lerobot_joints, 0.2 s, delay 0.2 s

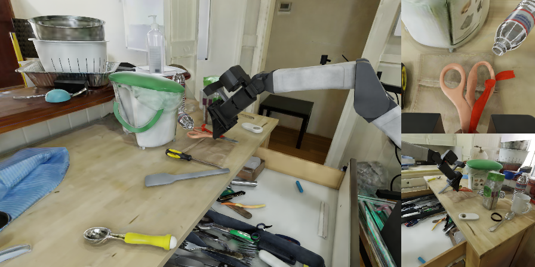R joints -16 145 131 -34 -1 -1, 596 -168 53, 65 -17 -74, -25 -97 1, 12. Camera 473 536 412, 22 -87 -44, -96 -27 4
{"j1.pos": -15.8, "j2.pos": 144.9, "j3.pos": 130.9, "j4.pos": -34.0, "j5.pos": -0.8, "j6.pos": -1.4, "grip.pos": 17}

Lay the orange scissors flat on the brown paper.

{"j1.pos": -15.9, "j2.pos": 144.5, "j3.pos": 123.6, "j4.pos": -27.5, "j5.pos": -0.6, "j6.pos": -1.4, "grip.pos": 0}
